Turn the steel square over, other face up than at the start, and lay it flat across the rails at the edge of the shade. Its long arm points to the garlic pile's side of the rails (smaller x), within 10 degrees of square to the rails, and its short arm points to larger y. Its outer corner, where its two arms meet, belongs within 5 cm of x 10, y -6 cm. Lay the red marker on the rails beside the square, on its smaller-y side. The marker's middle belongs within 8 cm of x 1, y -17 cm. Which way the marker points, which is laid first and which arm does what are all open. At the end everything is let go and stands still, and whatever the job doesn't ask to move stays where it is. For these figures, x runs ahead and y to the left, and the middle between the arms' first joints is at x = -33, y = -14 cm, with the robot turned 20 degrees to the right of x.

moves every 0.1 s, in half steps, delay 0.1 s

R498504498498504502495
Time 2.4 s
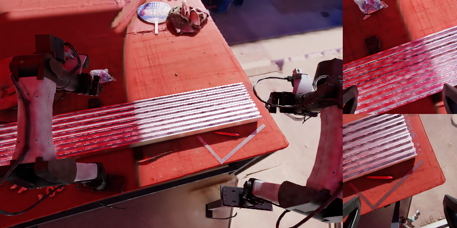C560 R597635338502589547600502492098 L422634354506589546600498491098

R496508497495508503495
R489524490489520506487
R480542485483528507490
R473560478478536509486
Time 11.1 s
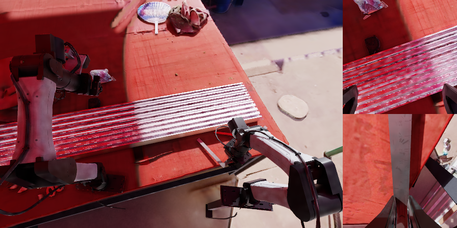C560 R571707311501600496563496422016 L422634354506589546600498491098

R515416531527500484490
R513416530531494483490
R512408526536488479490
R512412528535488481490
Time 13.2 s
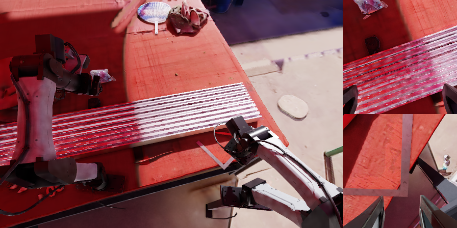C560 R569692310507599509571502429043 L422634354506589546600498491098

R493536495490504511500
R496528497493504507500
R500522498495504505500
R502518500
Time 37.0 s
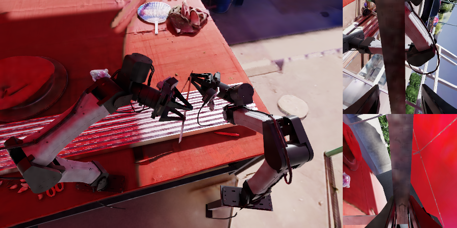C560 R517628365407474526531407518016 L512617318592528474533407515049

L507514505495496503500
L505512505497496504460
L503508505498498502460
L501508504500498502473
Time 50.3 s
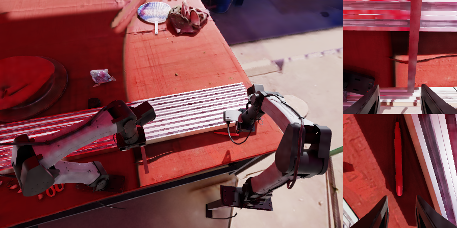C560 R580694344487599501512501599034 L463677314499600498597501526048

R501516496 L501496506
R503516496 L501496504
R503514494 L501496504
R505516497 L501496504
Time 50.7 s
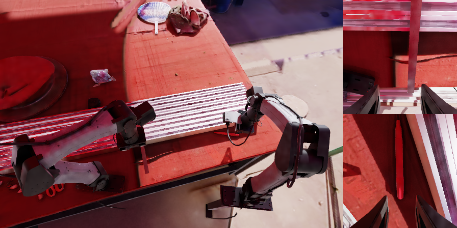C560 R579697343487599501512501599034 L463677314499600498597501526048

R507514495 L501496504
R507516497 L501496504
R507516497 L501496504
R507514497 L499496504
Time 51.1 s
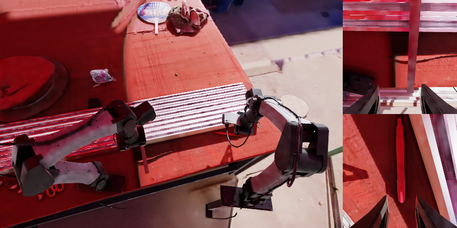C560 R579699343487599501512501599034 L463676314499600499597501526048

R507514495
R509516497
R509516497
R509516497
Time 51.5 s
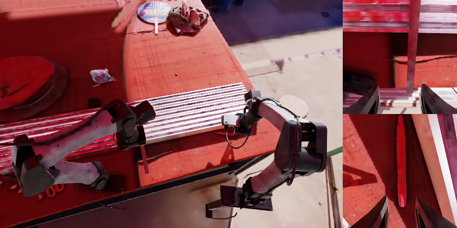C560 R579702342487599501512501599034 L463676314500600499596501526048

R508516499
R508516499
R509516497
R509516497
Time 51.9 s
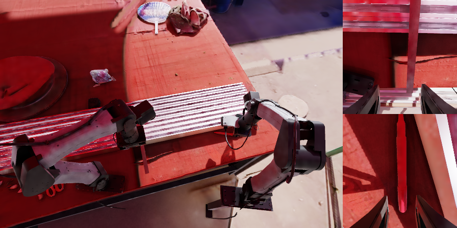C560 R579704342487599500512501599034 L463676314500600499596501527048

R508514499
R508516499
R508516499
R509516497
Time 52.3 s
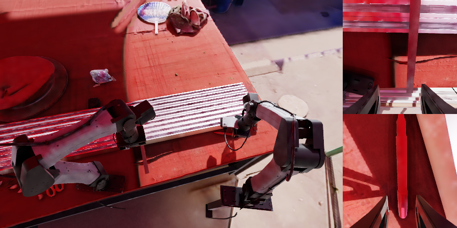C560 R579707342487599501512501599034 L463676314500600499596500527048

R509512497
R508510499
R508510499
R508510499
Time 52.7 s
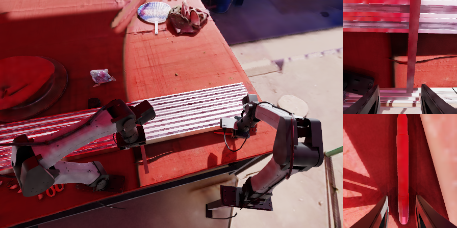C560 R579709342487599500512501599034 L463676314500600499596500527049

R509510497
R508510499
R508510499
R508510499
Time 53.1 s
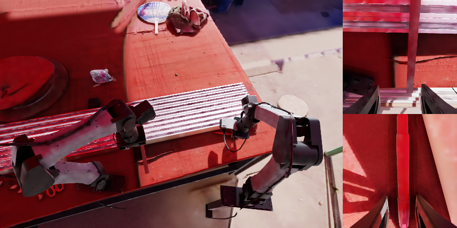C560 R579710342487599500512501599034 L463676314500600499596500527049

R500500500
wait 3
R504500501500502500467
R504502501500502500467
R502502500500500500488
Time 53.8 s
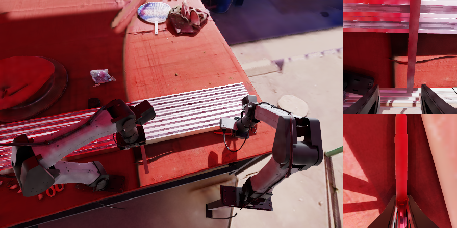C560 R579710342487599501512501599012 L463676314500600499596500527049

R502502500500500500490
R502502500500500500490
R502500500500500500490
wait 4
R502492498
R503482496
R505458495
R507434493
R503390507508500499490
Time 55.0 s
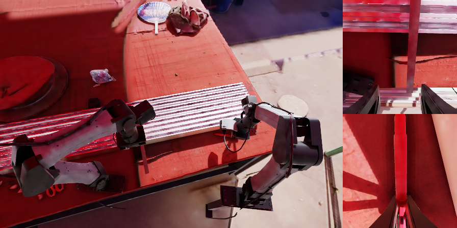C560 R579710339486599496512506599011 L463676314500600499596500527049

R499354520516500499490
R465350533521510497490
R432364534519520497490
R414402529512526498490
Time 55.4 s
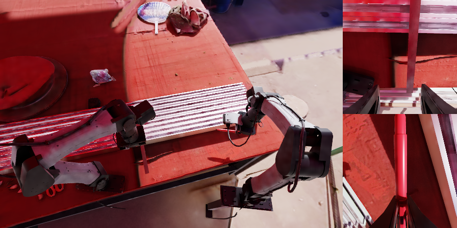C560 R576691339486599496513505599011 L463676314500600499596500527049

R417428526510532500490
R422442522508536499490
R445452516506530499490
R443462517505530497490
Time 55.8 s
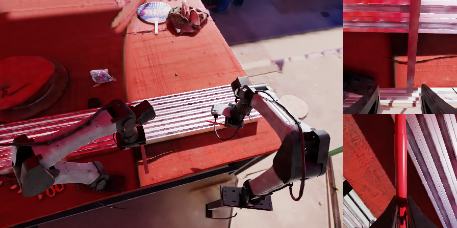C560 R562682342486599501522503597011 L463676314500600499596500527049

R436470518503530496490
R422474520505532497490
R445478516503528496490
R445480518503530496490
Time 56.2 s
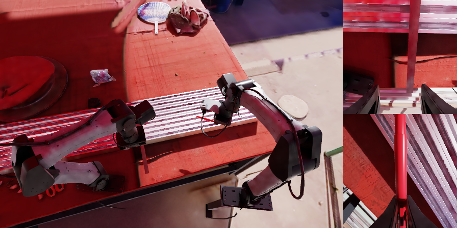C560 R550679344486599502532503595011 L463676314500600499596500527049

R438482523505530497490
R422486522505530497490
R443486517505526497490
R442490519505526497490
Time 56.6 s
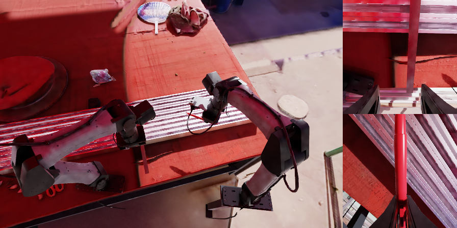C560 R539679345487599502542504591011 L463676314500600499596500527049

R436490522507528497490
R419494524507528497490
R440494519507524497490
R442498521507526497490
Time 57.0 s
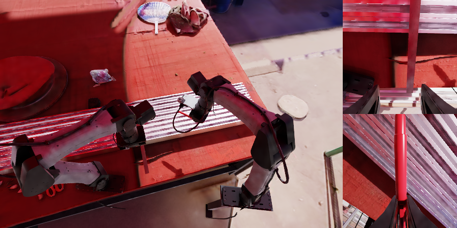C560 R527680347488599502551505586011 L463676314500600499596500527049

R435500526509528497490
R421506526509528497490
R438504521507524497490
R442510521508524499490
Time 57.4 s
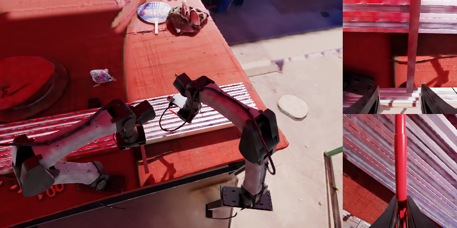C560 R516683348489599502559504581011 L463676314500600499596500527049

R439514527508524499490
R429522525508524499490
R442518521508520499490
R453528519508516499490
